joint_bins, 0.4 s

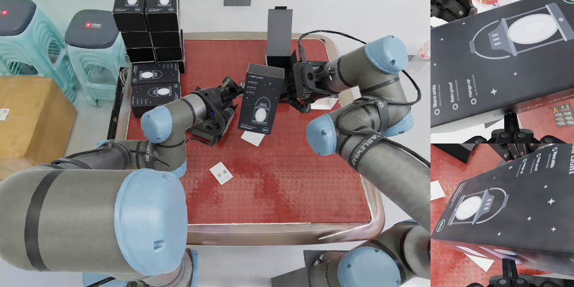R joints -64 -77 -124 -40 107 -74, 460 -139 261, 30 49 -82, 90 13 40, 0. L joints -90 -94 -139 23 48 112, 486 -15 258, 62 -68 -38, -25 29 -92, 0. Camera -49 54 928, 47 0 -88, 1 -100 0

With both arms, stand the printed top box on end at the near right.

100 157 83 161 132 95 0 75 105 131 165 177 99 1
